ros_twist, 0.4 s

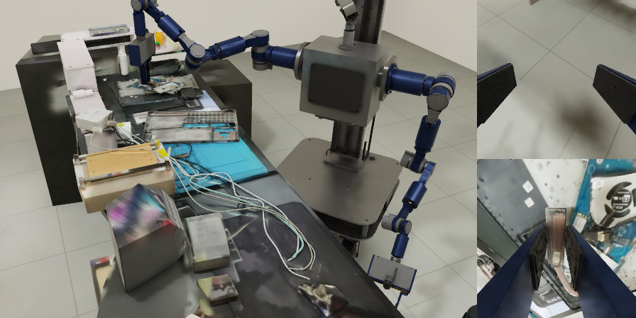R 406 -711 81, 1 0 -100, -96 -28 -1, 19. L 561 387 -487, 72 1 -69, 3 -100 2, 86. Base. Head -58 29. Camera 1788 518 865, -73 -42 -54, -50 87 0

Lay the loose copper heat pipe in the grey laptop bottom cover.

right_twist: {linear: {x: 0.017, y: 0.024, z: 0.001}, angular: {x: 0.00, y: 0.00, z: -0.01}}
right_gripper: {position: 0.000}
left_twist: {linear: {x: 0.000, y: 0.000, z: 0.000}, angular: {x: 0.00, y: 0.00, z: 0.00}}
left_gripper: {position: 0.086}
cmd_vel: {linear: {x: 0.000, y: 0.000}, angular: {z: 0.000}}
head: {pan: 0.00, tilt: 0.00}
